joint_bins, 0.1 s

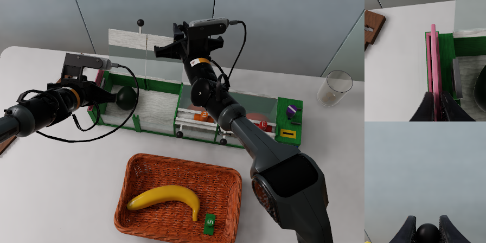R joints 36 137 -105 41 -17 -30, 592 41 215, 88 41 -23, 39 -91 -14, 18. L joints -10 106 -56 57 10 -61, 452 249 119, 60 -4 -80, -6 -100 0, 3. Camera 20 -35 939, 41 5 -91, 12 -99 0

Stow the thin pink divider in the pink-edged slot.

128 128 128 128 128 128 28 128 129 129 135 127 121 0
